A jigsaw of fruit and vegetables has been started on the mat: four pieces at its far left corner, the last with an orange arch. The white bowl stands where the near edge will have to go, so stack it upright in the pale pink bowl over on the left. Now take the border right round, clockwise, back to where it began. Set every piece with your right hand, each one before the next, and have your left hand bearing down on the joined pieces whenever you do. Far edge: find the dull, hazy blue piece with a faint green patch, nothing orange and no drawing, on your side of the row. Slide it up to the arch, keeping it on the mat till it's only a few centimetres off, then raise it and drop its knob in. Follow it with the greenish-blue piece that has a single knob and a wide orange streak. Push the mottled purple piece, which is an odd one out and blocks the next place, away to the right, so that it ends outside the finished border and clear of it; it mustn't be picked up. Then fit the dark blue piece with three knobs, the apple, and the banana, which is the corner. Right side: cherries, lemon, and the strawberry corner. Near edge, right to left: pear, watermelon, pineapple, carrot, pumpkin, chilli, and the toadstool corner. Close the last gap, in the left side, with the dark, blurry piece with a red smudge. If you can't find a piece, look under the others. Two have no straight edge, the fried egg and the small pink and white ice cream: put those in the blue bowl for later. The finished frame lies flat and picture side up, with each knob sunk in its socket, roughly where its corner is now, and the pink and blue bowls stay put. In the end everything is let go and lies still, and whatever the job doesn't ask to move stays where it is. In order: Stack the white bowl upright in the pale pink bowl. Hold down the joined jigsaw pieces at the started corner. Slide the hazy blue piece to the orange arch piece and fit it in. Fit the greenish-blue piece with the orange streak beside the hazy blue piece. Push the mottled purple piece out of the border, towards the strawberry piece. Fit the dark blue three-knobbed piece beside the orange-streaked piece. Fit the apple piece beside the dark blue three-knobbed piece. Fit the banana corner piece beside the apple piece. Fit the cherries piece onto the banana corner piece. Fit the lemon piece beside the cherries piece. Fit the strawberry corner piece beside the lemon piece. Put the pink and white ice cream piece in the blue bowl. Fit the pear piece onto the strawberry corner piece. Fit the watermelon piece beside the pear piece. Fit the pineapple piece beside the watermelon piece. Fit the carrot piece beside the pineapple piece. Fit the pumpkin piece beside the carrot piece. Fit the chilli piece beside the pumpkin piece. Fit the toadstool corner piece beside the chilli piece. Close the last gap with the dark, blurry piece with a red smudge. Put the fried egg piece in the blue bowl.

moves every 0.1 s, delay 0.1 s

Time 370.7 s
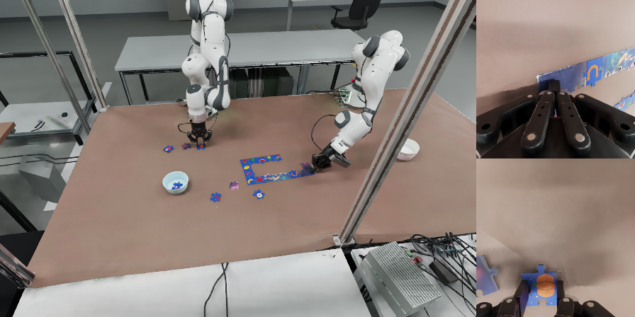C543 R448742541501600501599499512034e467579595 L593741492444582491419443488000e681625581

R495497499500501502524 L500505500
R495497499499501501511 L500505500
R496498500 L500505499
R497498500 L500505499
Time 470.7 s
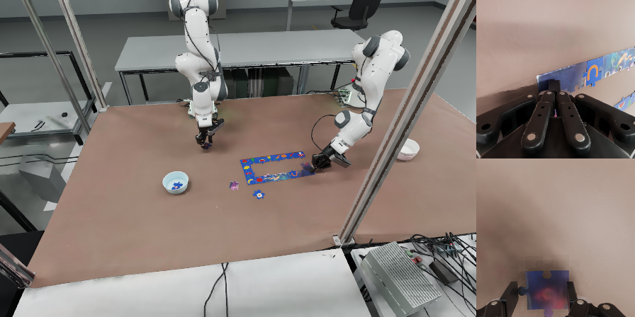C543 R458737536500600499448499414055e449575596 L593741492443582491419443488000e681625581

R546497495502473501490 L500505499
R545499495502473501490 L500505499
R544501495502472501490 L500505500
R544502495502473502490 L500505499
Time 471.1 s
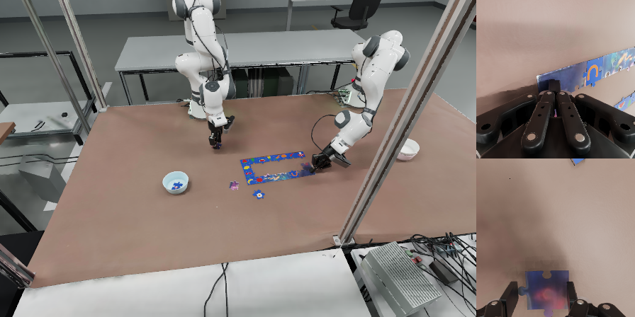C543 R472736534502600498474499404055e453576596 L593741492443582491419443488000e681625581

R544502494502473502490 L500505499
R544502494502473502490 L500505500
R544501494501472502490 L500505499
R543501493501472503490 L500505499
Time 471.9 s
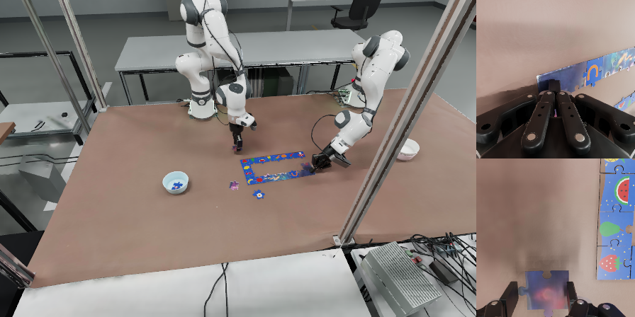C543 R500736530502600499528498404055e461579590 L593741492443582491419443488000e681625581

R542501492501473503490 L500505500
R542501492501472503490 L500505499
R542501492501472503490 L500505499
R542501491500472503490 L500505500
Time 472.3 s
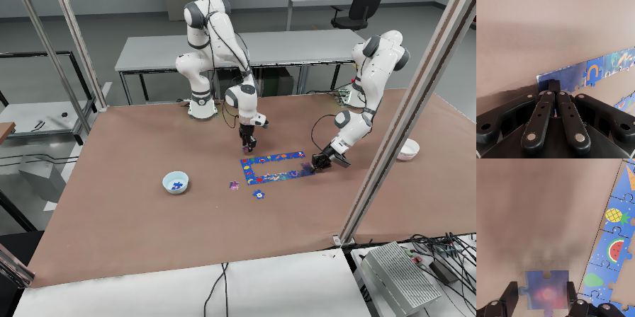C543 R514736528503600500553498415055e465582587 L593741492443582491419443488000e681625581

R542502491500473503490 L500505499
R542502491500473504490 L500505499
R542502491500473504490 L500505500
R542501490500473504490 L500505500
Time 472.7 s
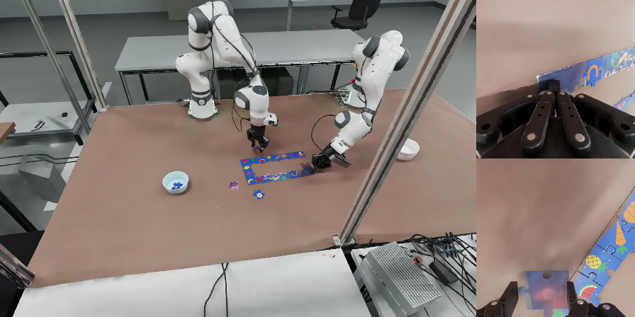C543 R528736526503600500575498433055e469585583 L593741492443582491419443488000e681625581

R542501489499472504490 L500505499
R542502489499472504490 L500505500
R542502489499473504490 L500505499
R542502489499473503490 L500505499
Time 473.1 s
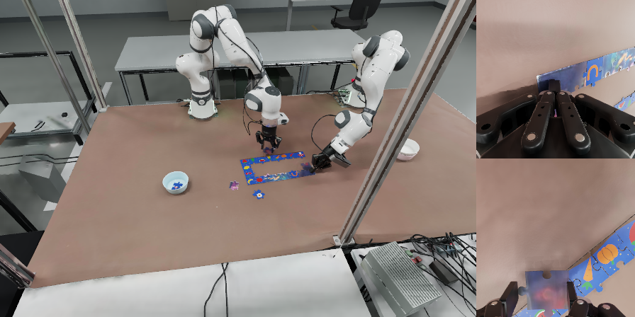C543 R542736524503600501590498457055e474590578 L593741492443582491419443488000e681625581

R542502488499473503490 L500505499
R542502487499473504490 L500505499
R542502487499473504490 L500505499
R543502487498473504490 L500505499
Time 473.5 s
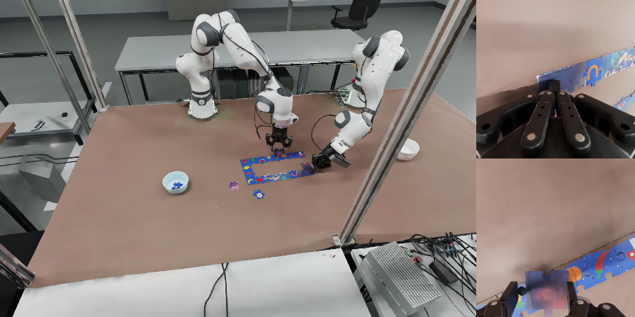C543 R555736522503600502598497483055e478595574 L593741492443582491419443488000e681625581

R543502487498473504490 L500505499
R544504486498476504490 L500505499
R543505485498479504490 L500505499
R538506485498484504490 L500505499
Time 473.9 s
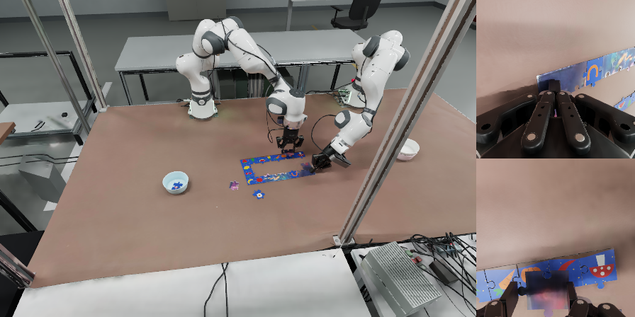C543 R569736520503600502600497509055e483602570 L593741492443582491419443488000e681625581

R532508485497489504490 L500505499
R526509486497494504490 L500505500
R521509487497496504490 L500505499
R516507489497498504490 L500505499
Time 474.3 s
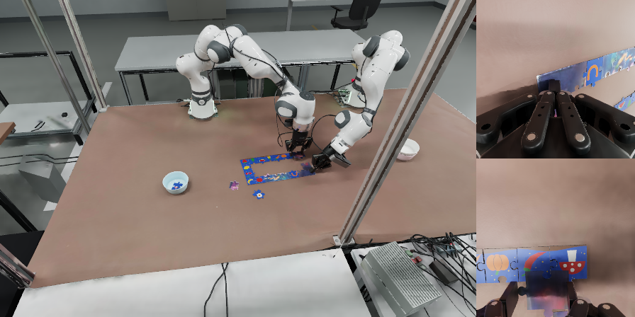C543 R579738518503600503598496519055e488610567 L593741492443582491419443488000e681625581

R512505489497498504490 L500505499
R507503491497498505490 L500505500
R505502492497498505490 L500505499
R505502492497498505490 L500505499
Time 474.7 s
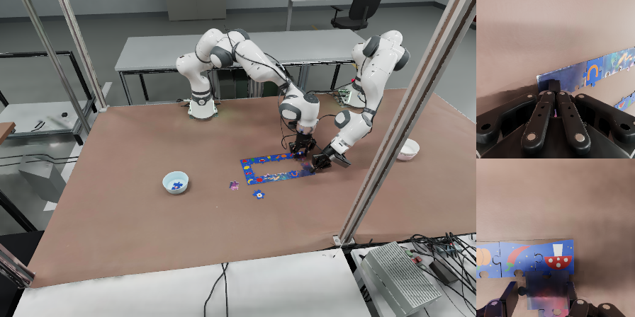C543 R583739516503600503598496519055e490615566 L593741492443582491419443488000e681625581

R506502492496498504490 L500505499
R507503492496498504490 L500505499
R506503493496498505490 L500505499
R503502494497499505490 L500505499
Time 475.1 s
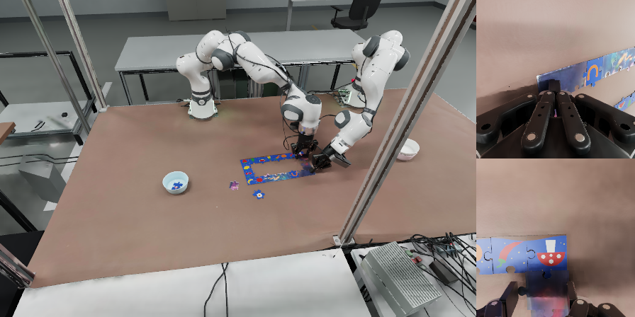C543 R586740515504600503598496519055e492617565 L593741492443582491419443488000e681625581

R500501494497499505490 L500505499
R498500494496499505490 L500505499
R497500495496499505490 L500505500
R497500496496499505490 L500505499
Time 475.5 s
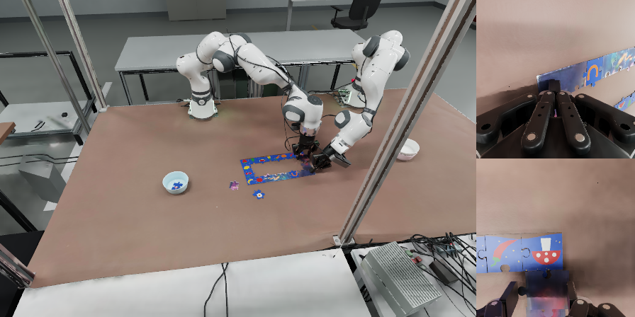C543 R587741515503600503598496520055e493619565 L593741492443582491419443488000e681625581

R498500496497499504490 L500505500
R499500497498500502490 L500505500
R499500498 L500505499
R499501498 L500505499
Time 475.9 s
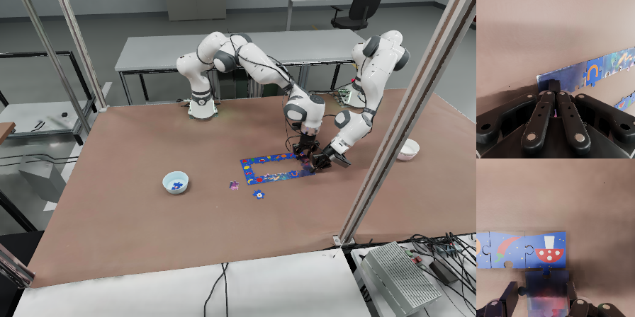C543 R587740514500600501598500522055e494619566 L593741492443582491419443488000e681625581

R498500499 L500505500
L500505500
L500505499
L500505499
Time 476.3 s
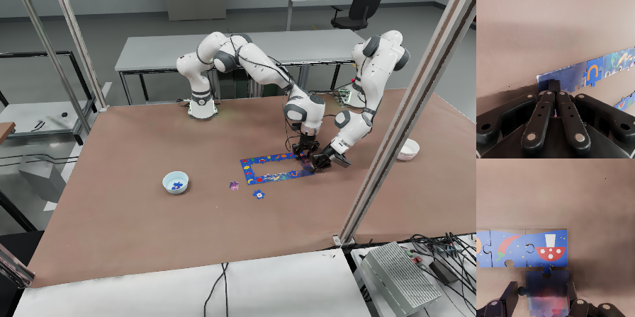C543 R586741514499600501598501521055e494619566 L593741492443582491419443488000e681625581

L500505499
R500502501 L500505499
R500504501 L500505499
R500506501 L500505499
R500508500 L500505499
R500506500 L500505500
R501504499 L500505499
R502502499 L500505499
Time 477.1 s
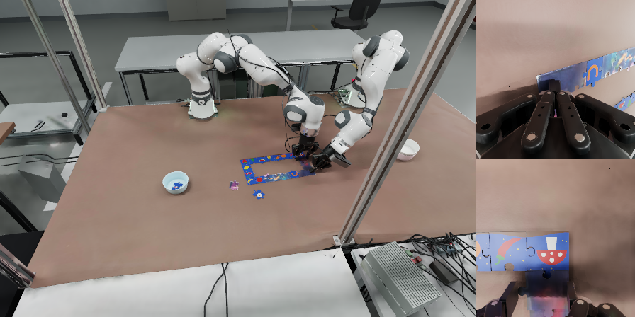C543 R586742514499600501598501521055e494620565 L593741492443582491419443488000e681625581

R502501498 L500505499
R502501498 L500505500
R502501498 L500505500
R502501498 L500505499
R502501498 L500505499
R501501499 L500505499
L500505499
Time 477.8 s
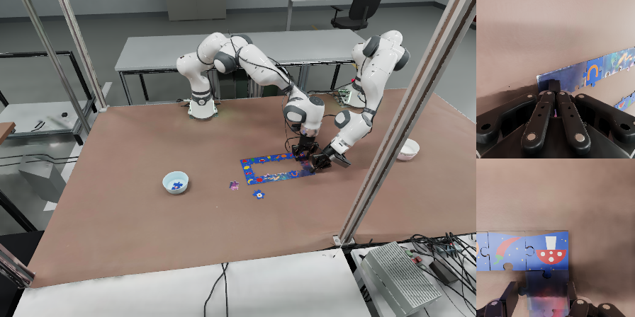C543 R586742514499600501598501521055e494620565 L593741492443582491419443488000e681625581

L500505499
L500505499
L500505499
L500505499
R500500500500500500514 L500505500
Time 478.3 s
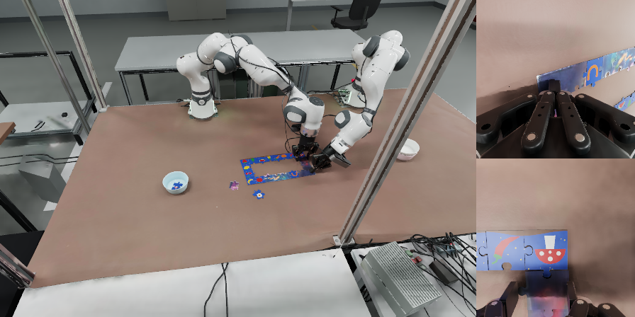C543 R586743514500600501598500521055e494620565 L593741492443582491419443488000e681625581

R500500500500500500509 L500505499
R500500501500500500509 L500505499
L500505500
L500505499
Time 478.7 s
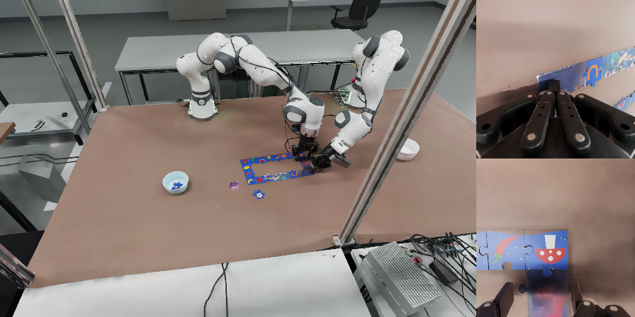C543 R586743514500600501598500521064e494620565 L593741492443582491419443488000e681625581

L500505499
L500505499
L500505499
L500505499
L500505500
R501494499 L500505500
R502488497 L500505499
R505489493500500500460 L500505500
R507491490500500500460 L500505500
R506495490500500501460 L500505499
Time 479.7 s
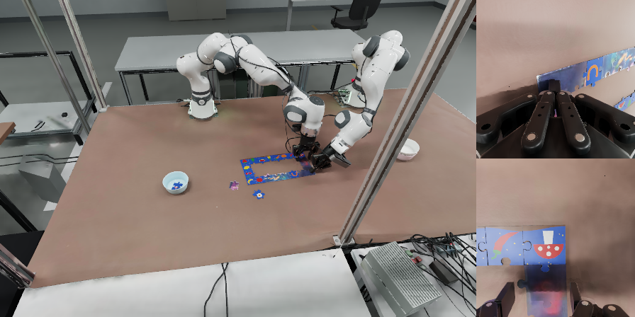C543 R587741512501600500598499520054e494620565 L593741492443582491419443488000e681625581

R505498493501500501460 L500505500
R503501496501499502471 L500505499
R502501499501499502480 L500505500
R501500500501499502495 L500505499
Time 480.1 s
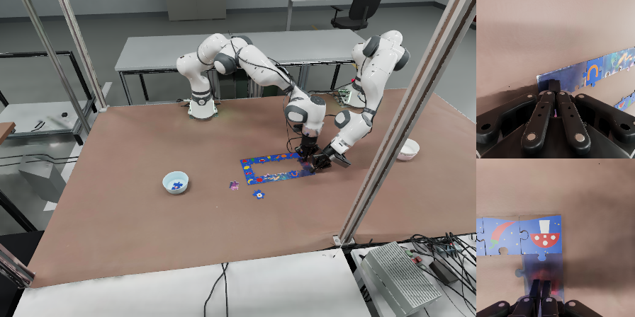C543 R588741510501600499598499520003e494621565 L593741492443582491419443488000e681625581

R501499501 L500505500
R501498501 L500505499
R502499501 L500505499
R501501502 L500505499
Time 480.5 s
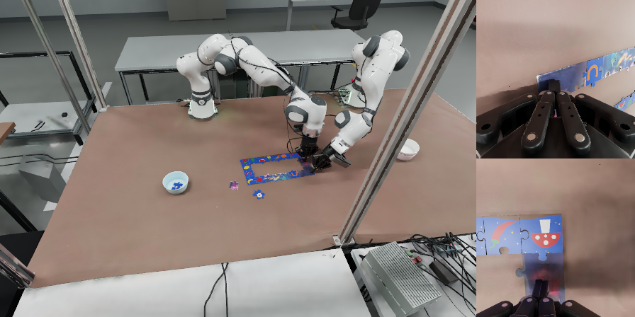C543 R588740510500600500598500519001e495622565 L593741492443582491419443488000e681625581

R500504502 L500505499
R498506502 L500505500
R497507501 L500505499
R497507501 L500505499
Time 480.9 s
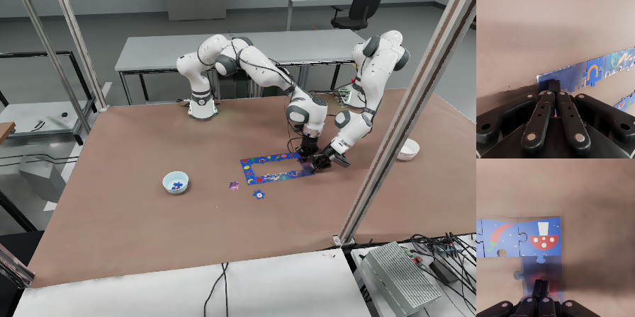C543 R588741511499600500598501520001e495623565 L593741492443582491419443488000e681625581

R497507501 L500505499
R498505500 L500505499
R498504500 L500505499
R498504500 L500505500
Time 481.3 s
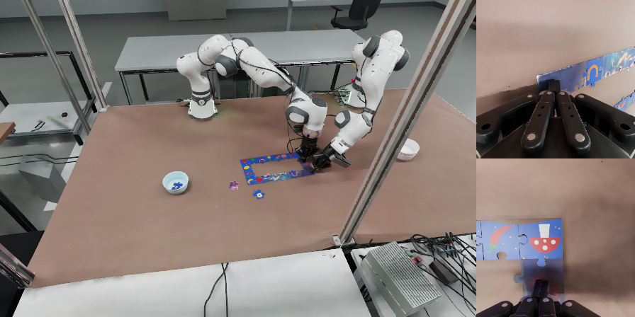C543 R588742511499600500598501520001e495623565 L593741492443582491419443488000e681625581

R498504500 L500505500
R498504500 L500505499
R498504500 L500505499
R498504500 L500505499
R498504500 L500505499
R499497499 L500505499
R500490499 L500505499
R499490506 L500505500
R498490513 L500505500
R496491520 L500505500
R493491525 L500505499
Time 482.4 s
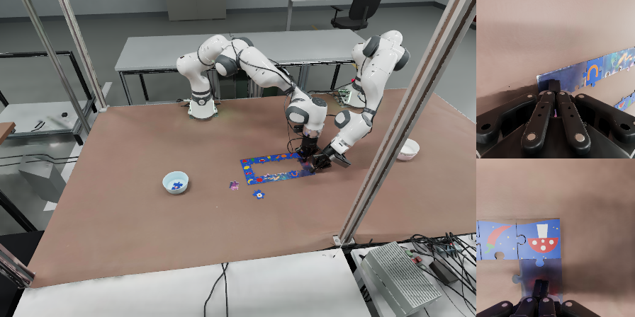C543 R589742511500600500598500521001e495623565 L593741492443582491419443488000e681625581

R491492523 L500505499
R490492523 L500505499
R490492521 L500505499
R490493519 L500505499
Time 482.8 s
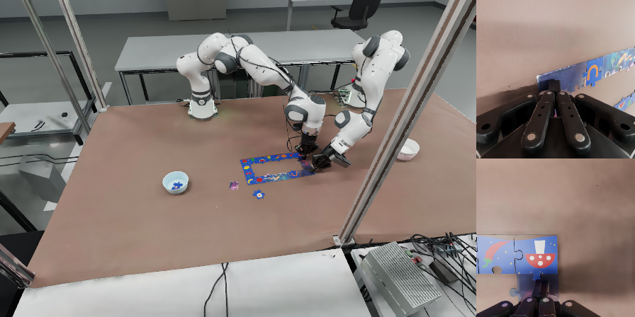C543 R589742516501600500597499522001e495620566 L593741492443582491419443488000e681625581

R491493515 L500505499
R491493511 L500505499
R492493509 L500505500
R492493507 L500505499
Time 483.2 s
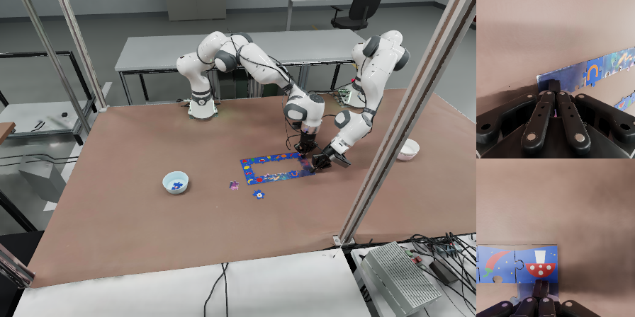C543 R588742518501600500597499523001e494619567 L593741492443582491419443488000e681625581

R492493507 L500505499
R492492507 L500505499
R493495506 L500505500
R494497504 L500505499
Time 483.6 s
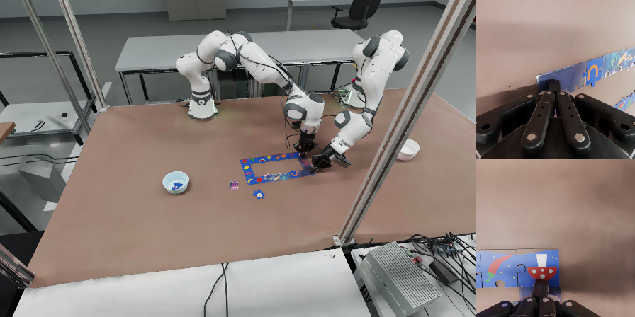C543 R587742520500600500598500521001e494618567 L593741492443582491419443488000e681625581

R496499501 L500505499
R497502499 L500505499
R497503498 L500505499
R497504497 L500505499
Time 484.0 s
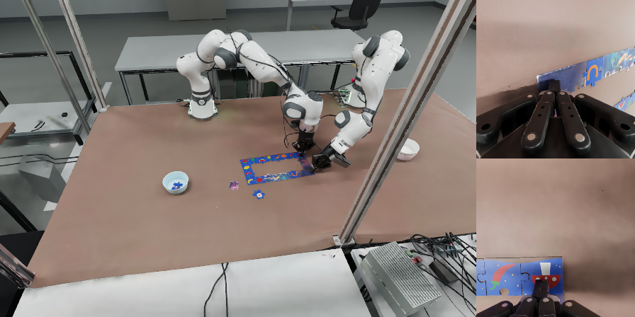C543 R586742522499600500598501521001e494616568 L593741492443582491419443488000e681625581

R497504497 L500505499
R497504497 L500505499
R497504497 L500505499
R497504497 L500505500
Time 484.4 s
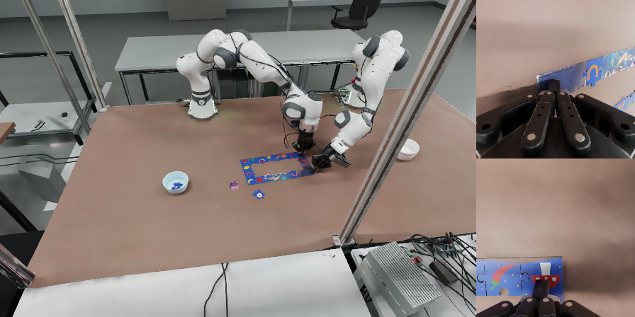C543 R586742522500600500598500521001e493616568 L593741492443582491419443488000e681625581

R497504497 L500505499
R497504497 L500505499
R497504497 L500505500
R497504497 L500505499
R494492493501503500500 L499495499
R490481489501505500500 L499486498
R480479479501511500514 L507475499501500498514
R473479472501516500507 L515466500502500495512
R474483476501516500506 L518464501502500494512
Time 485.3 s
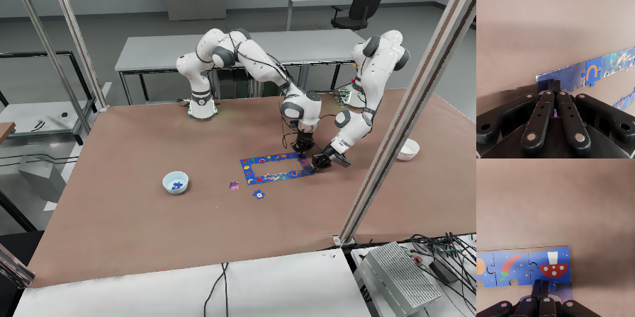C543 R583740517500600499599500514008e492614567 L593740491443582491419443489007e681624582

R473488475502517500500 L528460504502499492515
R473491475503519500506 L534458507502499489515
R479493479503517499506 L531464509503499489515
R477494477502518499511 L533462510503498489519
